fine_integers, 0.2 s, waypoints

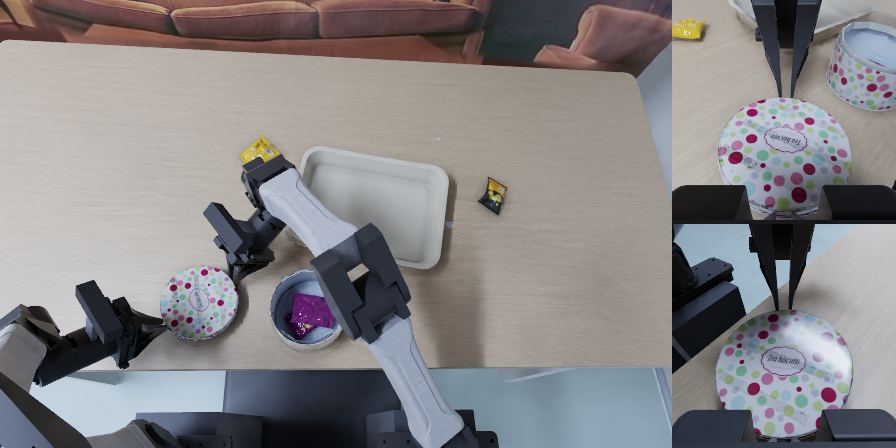R 306 133 29, -56 65 -51, 79 61 -7, 12. L 208 259 40, 52 -69 -51, -78 -63 6, 12. Camera 51 -35 838, 41 -2 -91, -1 -100 2
30550,13252,2873,-9779,-19075,-4650,1167,20832,25877,4015,21703,-9929,11908,1210

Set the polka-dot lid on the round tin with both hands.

29935,14859,8754,-9317,-19135,-5067,1280,21314,25779,8582,21549,-10107,12399,1196
